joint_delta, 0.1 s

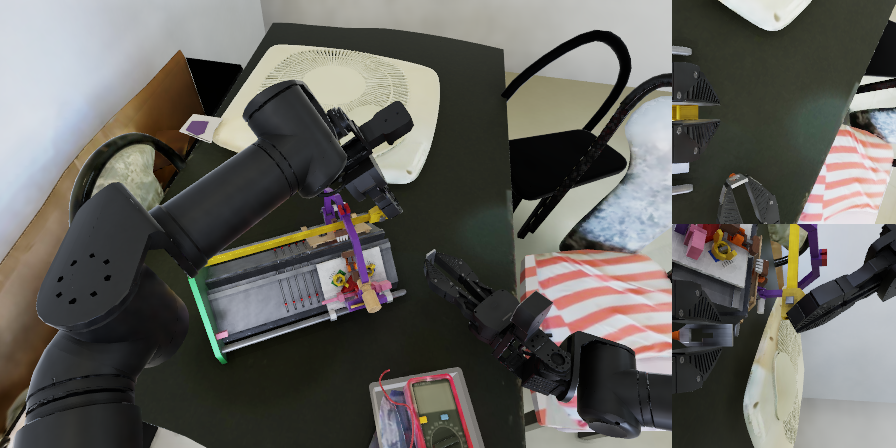R joints -40 -69 93 -112 -49 -33 -30, 479 -161 98, 87 46 -14, 47 -88 0, 22. L joints -94 12 -87 -64 49 53 -48, 571 -88 173, 10 -49 -86, -98 -18 -1, 14. Camera 142 78 750, 57 -8 -82, -13 -99 0

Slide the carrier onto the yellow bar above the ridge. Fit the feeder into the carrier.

R500500500500500500500478 L501518502481504503504486
